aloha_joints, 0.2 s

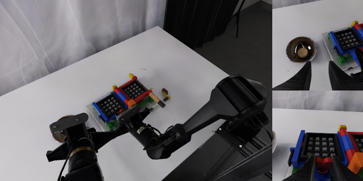R joints 67 124 -72 92 -64 -46, 310 69 110, 95 2 -33, 2 -100 0, 25. L joints -19 49 -35 1 29 0, 261 224 228, 75 -19 -63, -27 -96 -3, 26. Camera 0 227 697, 49 -37 -79, -60 -80 0
[-0.328, 0.851, -0.607, 0.009, 0.504, -0.006, 0.26, 1.175, 2.157, -1.253, 1.605, -1.122, -0.797, 0.25]

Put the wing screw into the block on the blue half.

[-0.328, 0.851, -0.607, 0.009, 0.504, -0.006, 0.25, 1.175, 2.157, -1.249, 1.601, -1.122, -0.792, 0.39]
